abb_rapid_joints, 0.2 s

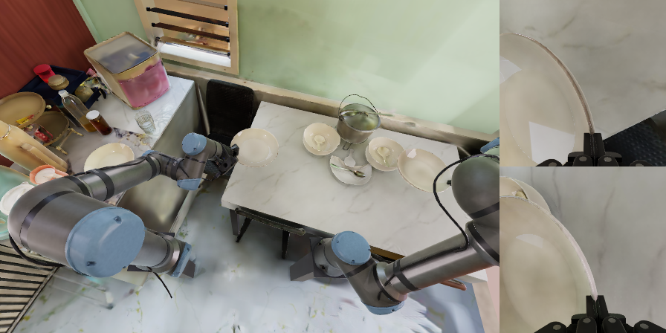R joints -150 -117 -81 -87 119 -24, 297 -910 181, 32 42 -85, -56 -64 -53, 3. L joints -108 -85 -137 -18 74 122, 385 47 173, 35 -42 -84, -48 69 -54, 3. Camera -174 -13 1019, 52 -1 -85, 3 -100 3
T_ROB_R: MoveAbsJ [-150.2,-117.5,-81.4,-86.5,119.3,-24.2], vmax, fine, tool0;
T_ROB_R: g_MoveTo 3.5;
T_ROB_L: MoveAbsJ [-107.6,-84.9,-136.8,-18.1,73.8,122.1], vmax, fine, tool0;
T_ROB_L: g_MoveTo 3.0;

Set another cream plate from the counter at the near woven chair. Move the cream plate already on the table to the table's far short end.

T_ROB_R: MoveAbsJ [-153.7,-125.1,-70.0,-89.0,120.0,-21.1], vmax, fine, tool0;
T_ROB_R: g_MoveTo 0.0;
T_ROB_L: MoveAbsJ [-112.9,-89.1,-133.6,-20.8,68.7,133.2], vmax, fine, tool0;
T_ROB_L: g_MoveTo 0.0;
